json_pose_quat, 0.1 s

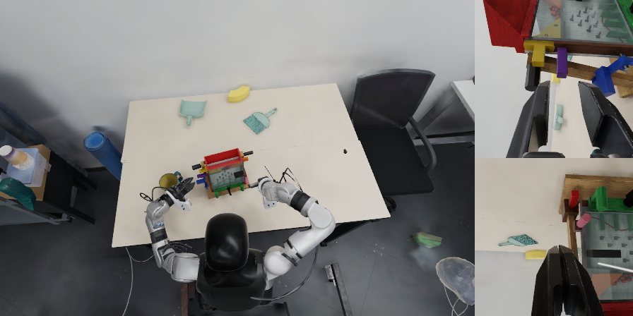R 329 -117 161, 59 17 -79, -28 96 0, 0. L 327 156 172, 69 -71 -12, -26 -9 -96, 27. Camera -85 -32 1110, 48 0 -88, -3 -100 -2
{"right": {"position": [0.329, -0.117, 0.161], "rotation": [0.324, -0.132, 0.936, 0.045], "gripper": 0.000}, "left": {"position": [0.327, 0.156, 0.172], "rotation": [0.168, -0.367, 0.653, -0.641], "gripper": 0.027}}

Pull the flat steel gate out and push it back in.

{"right": {"rotation": [0.324, -0.133, 0.936, 0.045]}, "left": {"position": [0.332, 0.152, 0.175], "rotation": [0.181, -0.352, 0.663, -0.635], "gripper": 0.026}}
